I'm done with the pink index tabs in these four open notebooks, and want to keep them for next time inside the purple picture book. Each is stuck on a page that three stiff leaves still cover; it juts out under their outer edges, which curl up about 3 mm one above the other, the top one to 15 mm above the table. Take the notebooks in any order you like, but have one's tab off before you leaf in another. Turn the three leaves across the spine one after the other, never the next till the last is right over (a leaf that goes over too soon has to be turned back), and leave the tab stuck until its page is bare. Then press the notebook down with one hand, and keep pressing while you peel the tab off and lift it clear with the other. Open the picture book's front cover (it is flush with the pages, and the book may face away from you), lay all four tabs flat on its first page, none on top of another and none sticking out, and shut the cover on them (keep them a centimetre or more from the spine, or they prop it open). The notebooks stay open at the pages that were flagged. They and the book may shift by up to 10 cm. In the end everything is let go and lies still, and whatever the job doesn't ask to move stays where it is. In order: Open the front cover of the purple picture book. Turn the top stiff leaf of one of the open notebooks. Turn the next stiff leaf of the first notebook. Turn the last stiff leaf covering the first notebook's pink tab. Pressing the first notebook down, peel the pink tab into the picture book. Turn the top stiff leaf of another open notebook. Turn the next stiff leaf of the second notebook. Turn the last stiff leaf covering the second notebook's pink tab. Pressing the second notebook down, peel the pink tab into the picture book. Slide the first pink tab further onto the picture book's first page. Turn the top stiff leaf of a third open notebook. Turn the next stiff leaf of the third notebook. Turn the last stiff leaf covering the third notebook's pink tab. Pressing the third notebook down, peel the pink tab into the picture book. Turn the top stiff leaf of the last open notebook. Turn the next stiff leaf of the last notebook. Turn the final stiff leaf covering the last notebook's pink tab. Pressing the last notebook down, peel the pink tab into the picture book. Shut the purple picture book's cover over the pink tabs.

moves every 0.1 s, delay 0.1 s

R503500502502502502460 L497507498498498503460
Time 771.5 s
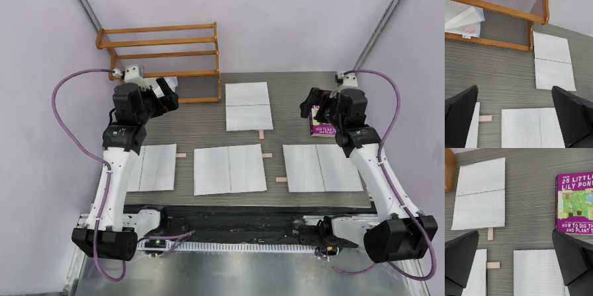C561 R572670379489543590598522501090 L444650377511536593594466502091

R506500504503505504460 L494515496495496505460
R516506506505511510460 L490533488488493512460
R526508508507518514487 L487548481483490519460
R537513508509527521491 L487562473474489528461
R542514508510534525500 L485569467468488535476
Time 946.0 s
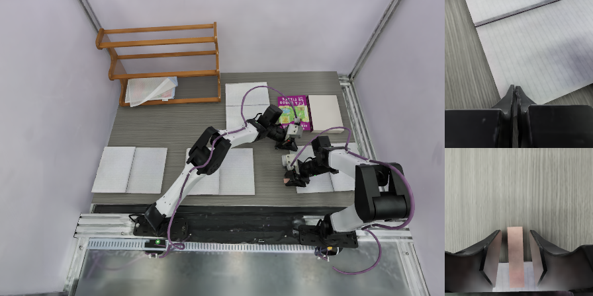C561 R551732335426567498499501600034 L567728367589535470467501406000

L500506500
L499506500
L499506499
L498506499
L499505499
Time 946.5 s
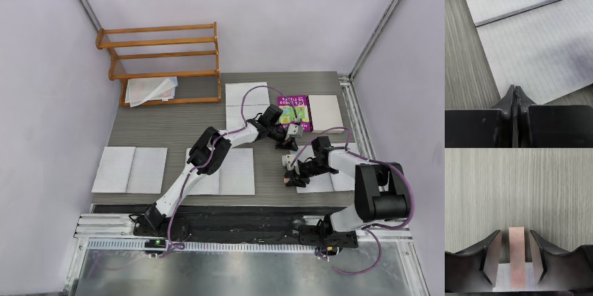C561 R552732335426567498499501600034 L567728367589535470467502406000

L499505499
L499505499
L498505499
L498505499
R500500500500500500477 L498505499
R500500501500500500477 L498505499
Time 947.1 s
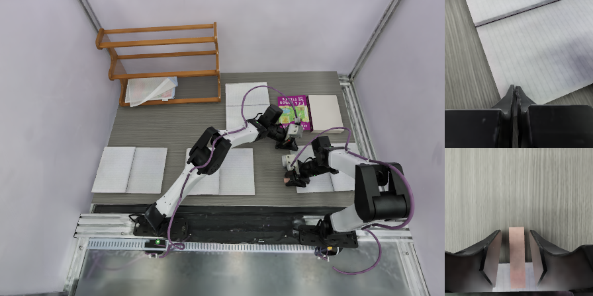C561 R552732335426567498498500600032 L567728367589535469467502406000

R500500501500501500483 L498504499
R500500500499501500495 L498504499
R500500500499501500495 L498504499
R500500500499501500495 L498504499
R500500500499501500505 L499504499
L499504499
L499504499
L499504499
R500497497498500500500 L498504499
R500494495497500500500 L499504499
R501490494497500500500 L499504499
R502485493496499500500 L498504499
R504480492496499500500 L498504499
R506475491496499500500 L499504499
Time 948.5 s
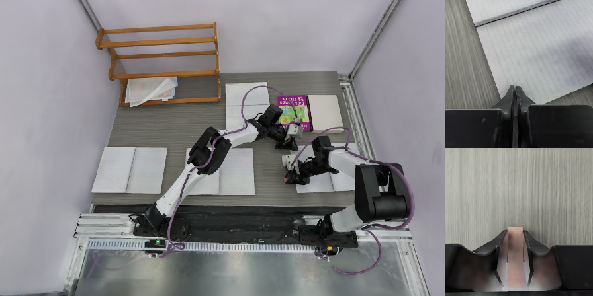C561 R552731336426568498498501600017 L567728367589535469467502406000

R507468490496499500500 L499504499
R507463489495499501500 L498504499
R508455498499500501500 L498504499
R510452504501502501500 L499504498
R527456521502512501500 L499504499
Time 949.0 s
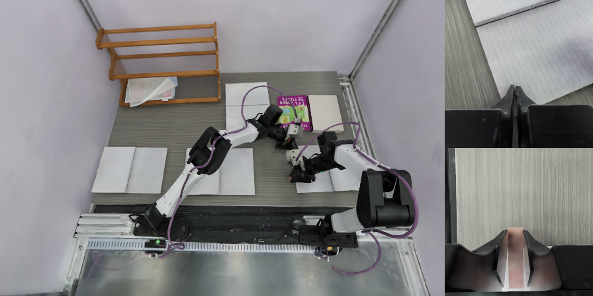C561 R555722334427568497500505600017 L567728367589535469467502406000

R543461537503521501500 L499504499
R558470559504535500500 L498504499
R563477573503543500500 L498504499
R560483580503549501500 L499504499
R560483587504554501500 L499504499
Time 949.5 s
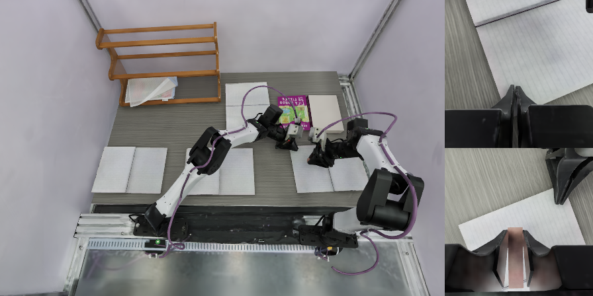C561 R574712351431568525537503593017 L567728367589535469467502406000

R559483587505556501500 L499499499500500500500
R559481587506558501500 L500494499500501499500
R560481586507559500500 L503483499501501496500
R562482585507559499500 L505472500503502494500
R560482586507556499500 L507461502504502492500
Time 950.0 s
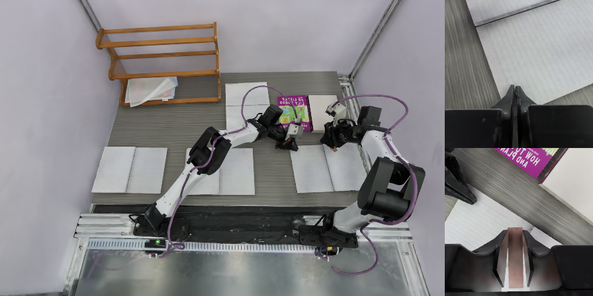C561 R593714375460571558585505553017 L567728367589535469467502406000

R559481587507553498500 L509450503506503490500
R550481587508543497500 L509450503506503490500
R543481584509535496500 L509451503506502490500
R532488569510523496500 L509451503506502490500
R523494556510514497500 L509452504506502490500
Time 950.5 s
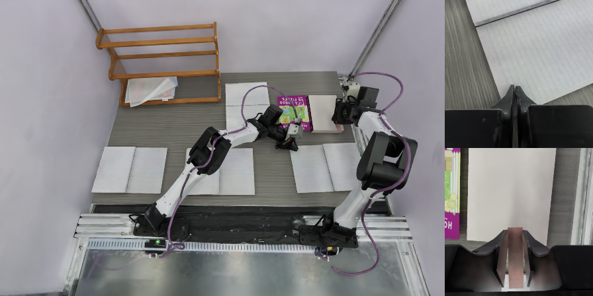C561 R611716401497573568600502502017 L567728367589535469467502406000

R512499534508507497500 L509452503506502490500
R505498523507502497500 L509452503506502490500
R502489518508501497500 L509452504506502490500
R501483517509500497500 L509454503506502490500
R501483516508500497500 L508456503505502491500
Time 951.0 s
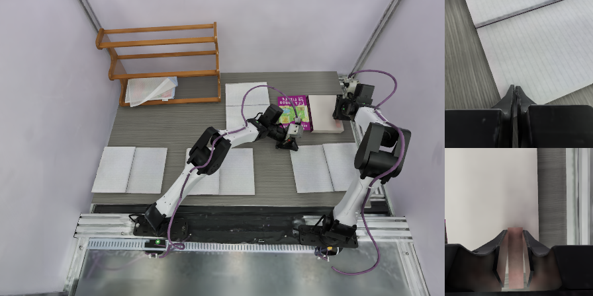C561 R615722408503573568600502494017 L568727367589534470467503406000

R500484514507500497500 L506465502504502492500
R500485514507500497500 L504480501502502495500
R500485514507500497500
R500486513506500498500 L499512499
R500488510505500498500 L498515499498501502500
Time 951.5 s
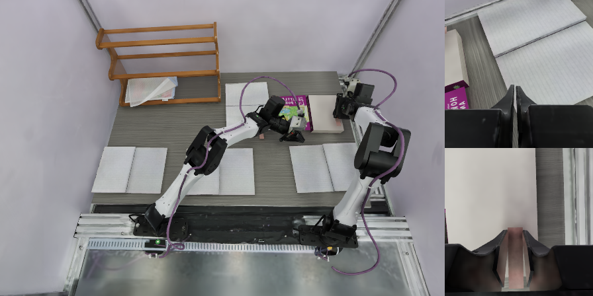C561 R615721410504571570600501494017 L570713369591528470466512407000

R501490507503500499500 L498515499498500502500
R502491505 L498515500498500502500
R502493503 L498515500498500502500
R501496501 L498515500498500502500
L498515500
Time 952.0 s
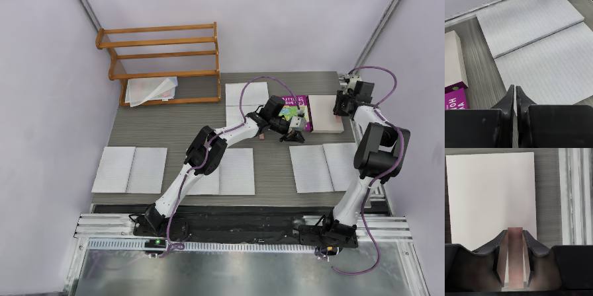C561 R615718412505568573600500494017 L570713368591527469465512407000

L499514500
L499510500
L499505500
hold
L500498500
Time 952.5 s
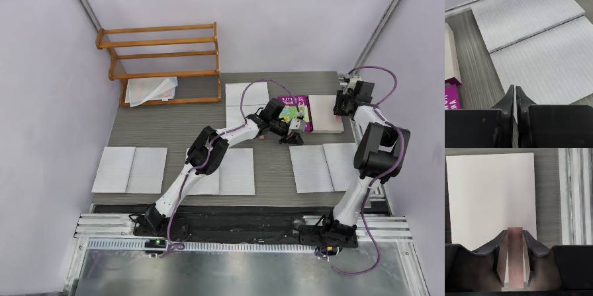C561 R615718412505568573600500494017 L570717368591528468465510407000

hold
L500498499
hold
hold
hold
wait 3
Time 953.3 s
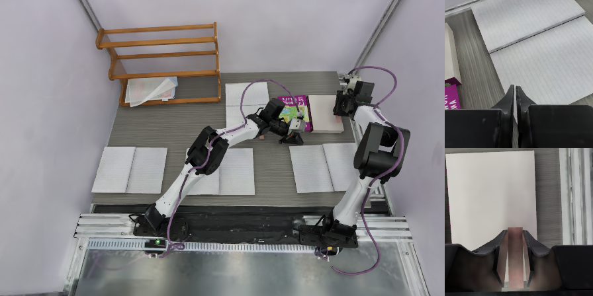C561 R615719412504569572600500494017 L570717368591528468465510407000

R501500503502500499500
R501502505503499499500
R500508505503499499500
R500512506503499499500
R499517505
R499522502 L500498500
R498525500 L500497501
R497528496497498501500 L500497500
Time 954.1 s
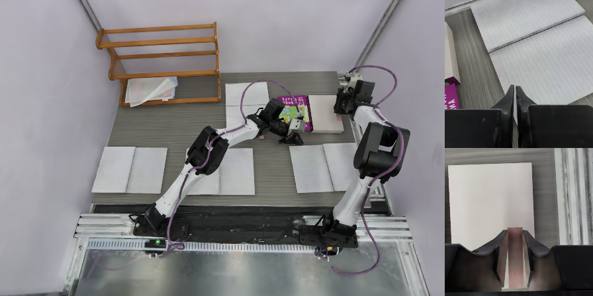C561 R616717414505565575600499494017 L570717368591528468465509407000

R496529495496498501500 L500497500
R496529493496498501500 L500497500
R496527493496499501500 L500497501
R496525494496499501500 L500497501
R497522495497499501500 L500497500
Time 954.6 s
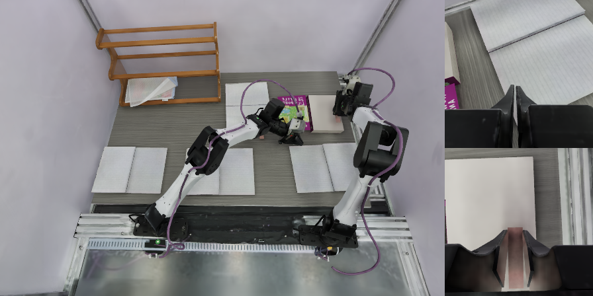C561 R616720414505567574600499494017 L570717368590528468465509407000

R497521496497498501500 L501497500
R497520496497498501500 L501497500
R497520496497498501500 L500497500
R497518495 L500497500
R497513496 L500498500
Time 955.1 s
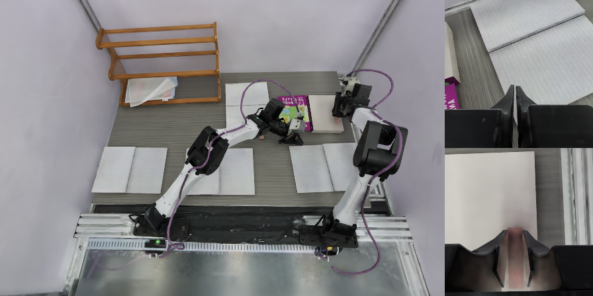C561 R616724413505568573600500494017 L570717368590528468465509407000

R498504499 L500498500
R499497502 L500498500
R500496502 L500498500
R500497501 L500498500
R501497501 L500498500
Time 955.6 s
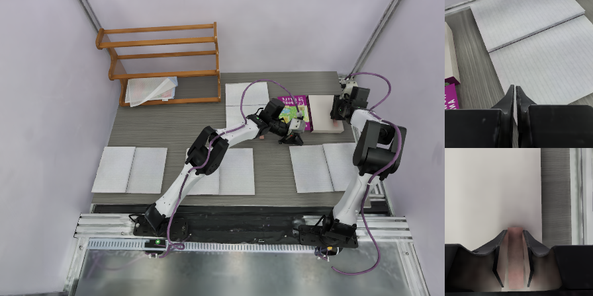C561 R615726412503569572600501495017 L570717368590528468465509407000

R501498500 L500498500
R501498500 L500498500
R500498500 L500498501
hold
R501498500
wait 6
R500498500500501500515
R500498500500501500515
R500498500500501500512
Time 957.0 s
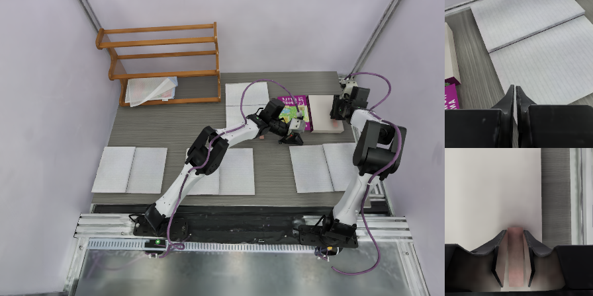C561 R615726412503569572600500496024 L570717368591528468465509407000

hold
hold
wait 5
R501498501
R500498501
R500498501
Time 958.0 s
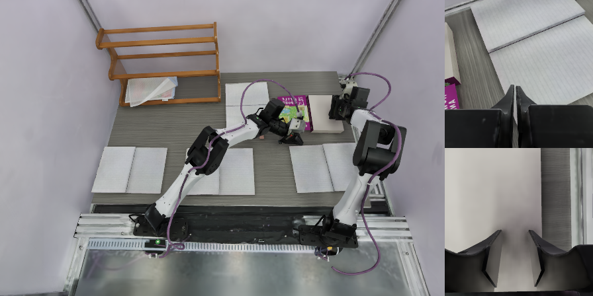C561 R615726412503569572600500495031 L570717368591528468465509407000

R500498501
R500498501
R500498501
R500498501
R500498501
R500498501
R500498501
hold
R500498501
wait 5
R499496498 L496499502500499501500
R499492496499499499500 L491498504500498502500
R492481494499496496500 L477496508500494504500
R486471492500494493500 L464494514499491506500
R463468489503484486500 L442495522497483511500
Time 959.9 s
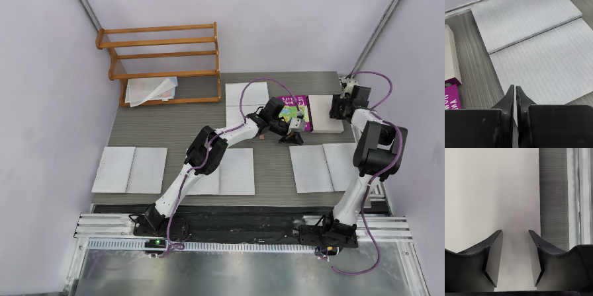C561 R615723412504569572600500495031 L568714367590529469465508407000

R443471486504476479500 L428497533496477515500
R424486478503466473500 L414501536494470521500
R415502473501460469500 L408503537493466524500
R418512472501457466500 L405506532491463527500
R424516472502457464500 L403508528489461528500
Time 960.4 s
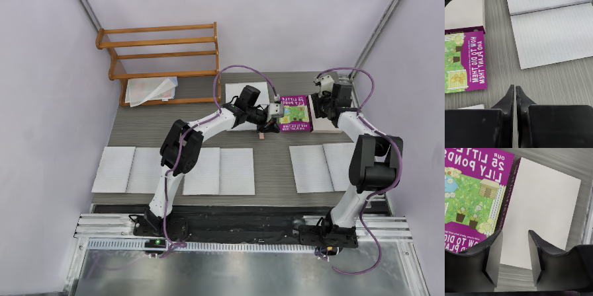C561 R589710407493564577593476528031 L543703377591541492490503401000

R428515474503457464500 L402510526488461529500
R430513475504457464500 L401512524487461529500
R428514476505457465500 L400511524487462528500
R427518474505458465500 L401511522487464527500
R427525473504462469500 L406506522489468523500
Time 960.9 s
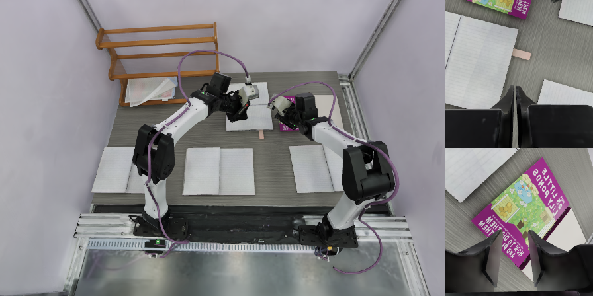C561 R556710399476566572550445567031 L511694388575562524532498405000

R430531473503466472500 L413498525492473519500
R443537476500475478500 L427493524495479514500
R454544480498481482500 L439492522497483511500
R470541487497489487500 L457497517498488508500
R480532492498493491500 L470503513499492507500
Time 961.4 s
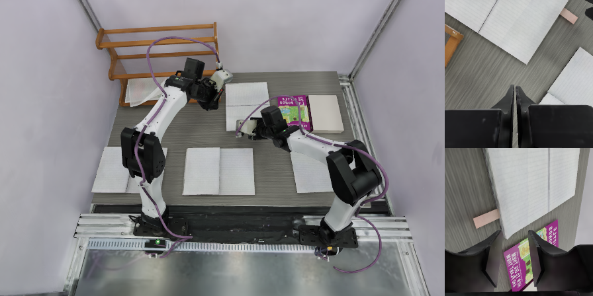C561 R528715389465570563506435576031 L485687397556573539557499418000

R490521498499496494500 L481509509499495506500
R496515502500498496500 L487512507498497505500
R498514503500499497500 L489513506498497505500
R499516502499499497500 L490513507499497505500
R500517501498499496500 L490515507499497505500
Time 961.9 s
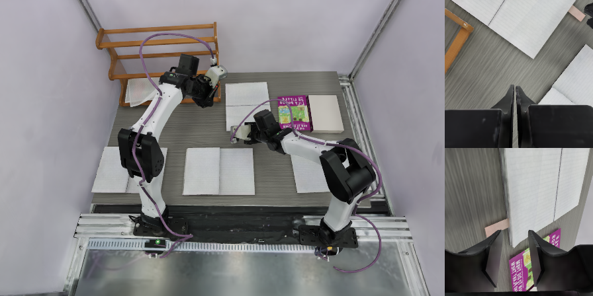C561 R525717388465571562501435576031 L481685398554574540560500420000

R500518501498499496500 L490516507499497505500
R500516500498499497500 L491515506499498504500
R500510499 L493514505498498503500
R499503500 L497514504498499502500
L500513502
